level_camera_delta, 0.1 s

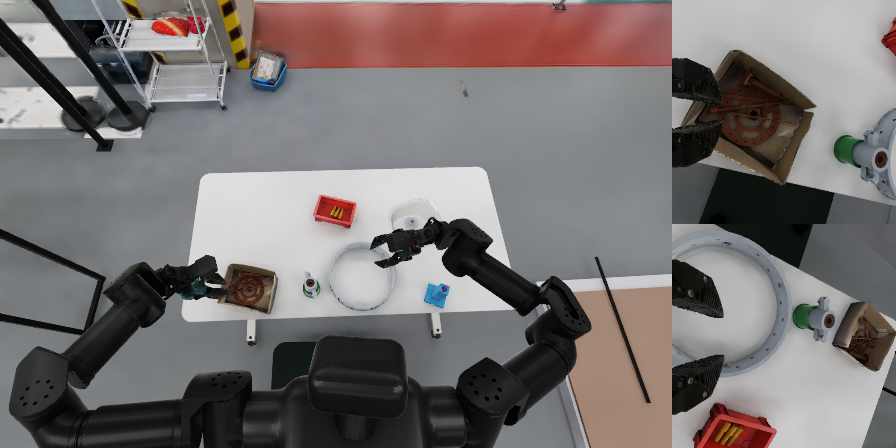R 143 1065 362, -60 80 1, -25 -20 95, 41. L -347 1109 266, 39 91 15, 36 0 -93, 18. Camera 1227, 1 91 41, 100 -2 0

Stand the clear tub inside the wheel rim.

R524501513499520505498 L500500500500500500501
